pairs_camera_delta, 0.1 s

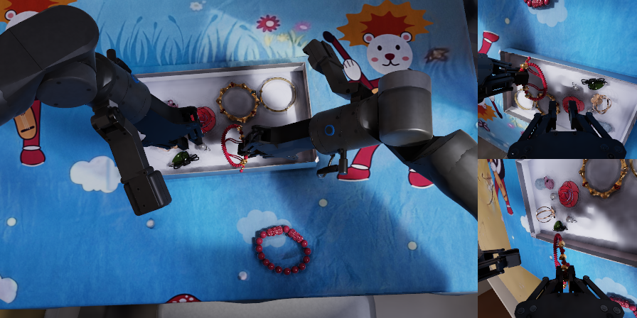R 10 -13 841, -70 17 69, 71 23 67, 6. L -70 -26 816, 43 28 86, -89 30 34, 16. Camera 906, 0 -29 -96

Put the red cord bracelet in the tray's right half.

R: position x=+8 y=-13 z=+14 rotation rx=+0.0 ry=-1.1 rz=-3.8 grip=-5 | L: position x=-35 y=-4 z=-7 rotation rx=+0.3 ry=-0.2 rz=-0.1 grip=-1
